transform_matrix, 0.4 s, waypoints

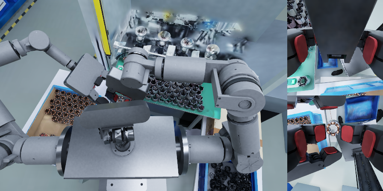R 360 49 364, 8 21 -97, -37 -90 -22, 8. L 360 48 381, -28 -67 -69, -91 41 -3, 106. Base. Head 7 48. Camera -23 -49 1216, 45 -3 -89, -1 -100 2
right matrix: 0.927 -0.366 0.085 0.360 -0.375 -0.903 0.207 0.049 0.001 -0.224 -0.975 0.364; gripper: 0.008
left matrix: -0.304 -0.912 -0.276 0.360 -0.619 0.409 -0.671 0.048 0.725 -0.033 -0.688 0.381; gripper: 0.106
base: 0.000 0.000 0.000
head: 0.121 0.836

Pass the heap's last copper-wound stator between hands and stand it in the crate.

right matrix: 0.926 -0.367 0.085 0.360 -0.377 -0.903 0.207 0.049 0.001 -0.224 -0.975 0.364; gripper: 0.000
left matrix: -0.304 -0.912 -0.276 0.361 -0.619 0.409 -0.671 0.048 0.725 -0.033 -0.688 0.381; gripper: 0.097
head: 0.120 0.835
